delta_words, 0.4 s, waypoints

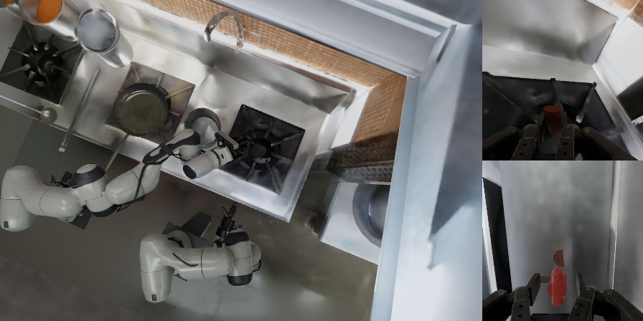R -33 1554 -150, 35 3 93, 0 100 -3, 52. L 29 1259 172, 72 53 45, 69 -44 -58, 23. Camera 1383, 0 100 6, 100 0 0

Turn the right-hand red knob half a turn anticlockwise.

R left 23 near 55 tipaway 1 cw 1 tipright 2 open 1 L right 0 close 23
